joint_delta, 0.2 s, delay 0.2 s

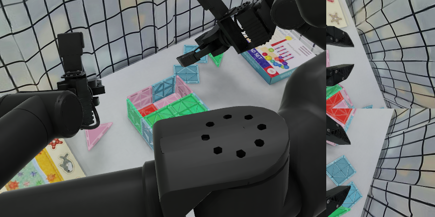R joints -19 -27 20 -110 -49 67 -20, 545 -146 109, 64 24 -73, 35 -94 0, 88. L joints -79 61 -103 -111 90 15 27, 542 168 160, 69 -32 -64, -42 -91 0, 40. Camera -108 381 872, 53 -36 -77, -56 -83 0

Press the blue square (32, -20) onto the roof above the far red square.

R514649426542505514310501 L500500500500500500500499
